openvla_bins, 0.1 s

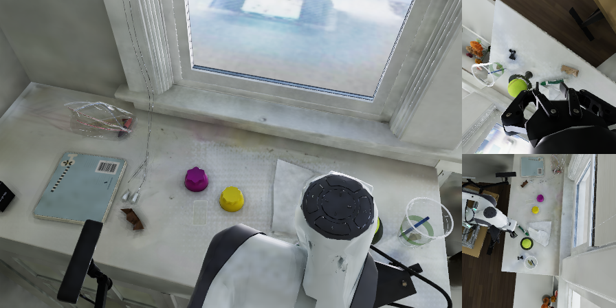R 169 179 667, 19 38 91, -93 38 4, 57. Camera 761, 1 -60 -80

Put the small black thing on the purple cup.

137 132 126 132 127 135 145
